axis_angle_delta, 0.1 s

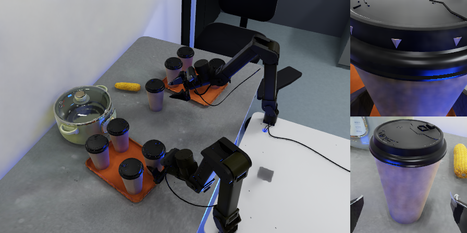R 456 -187 110, 82 46 -34, 48 -87 0, 87. L 349 180 65, 92 -18 -35, -19 -98 0, 72. Camera -51 839 1111, 30 -63 -72, -90 -43 0

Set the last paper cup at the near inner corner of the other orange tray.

right position: 2.1 1.1 -2.0; rotation: -0.12 0.99 0.10 0.3; gripper: 8.8
left position: 0.0 0.0 0.0; rotation: -0.02 0.64 -0.77 0.1; gripper: 8.8
